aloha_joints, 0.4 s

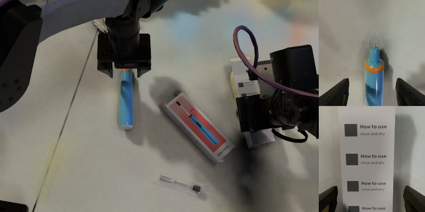R joints 20 93 43 -22 0 1, 296 -201 34, 30 11 -95, 33 -95 0, 71. L joints -31 129 98 -65 5 -42, 334 89 37, -14 -2 -99, 19 -98 -1, 52. Camera 8 11 724, 36 -1 -93, 15 -99 7
[-0.546, 2.250, 1.707, -1.137, 0.089, -0.738, 0.59, 0.355, 1.621, 0.759, -0.384, 0.003, 0.021, 0.79]

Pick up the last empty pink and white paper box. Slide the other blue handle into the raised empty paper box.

[-0.549, 2.294, 1.687, -1.076, 0.088, -0.740, 0.57, 0.361, 1.655, 0.706, -0.289, 0.003, 0.022, 0.79]
